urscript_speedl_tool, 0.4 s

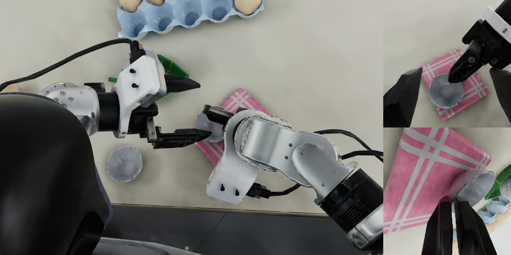R -115 697 300, -38 80 47, -82 -53 24, 4. L -146 616 294, 84 51 18, 21 -1 -98, 68. Camera 727, -22 89 39, 97 24 0

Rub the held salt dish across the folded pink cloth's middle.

speedl(in_tool([-0.041, -0.099, -0.050, -0.01, 0.00, 0.00]), a=5) # right
rq_move(255) # right
speedl(in_tool([0.000, 0.001, 0.000, 0.00, 0.01, 0.01]), a=5) # left
rq_move(44) # left
